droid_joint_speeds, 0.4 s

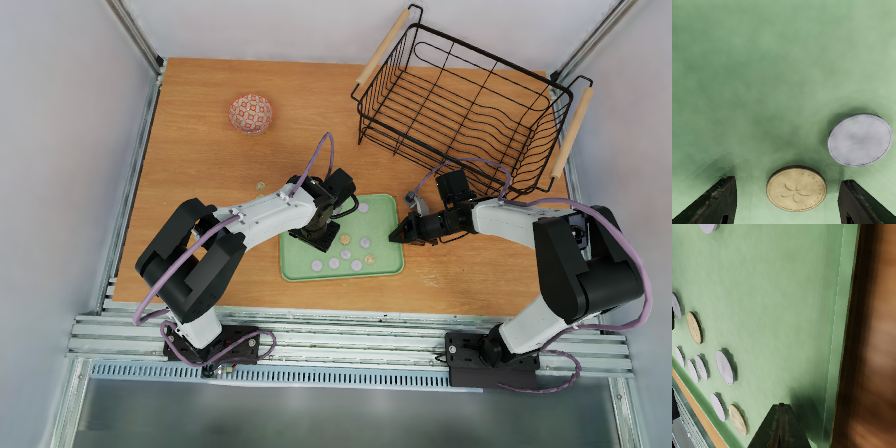R joints 18 106 45 -18 -47 16, 250 -95 13, -9 74 -67, 7 -67 -74, 0. L joints -41 108 65 -48 0 -16, 239 95 17, -2 1 -100, -43 -90 0, 47. Camera 16 48 823, 31 0 -95, 3 -100 1

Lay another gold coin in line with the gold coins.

[0.00, 0.00, 0.00, 0.00, 0.00, 0.00, 1.00, 0.00, 0.00, -0.01, 0.00, 0.00, 0.00, 0.53]
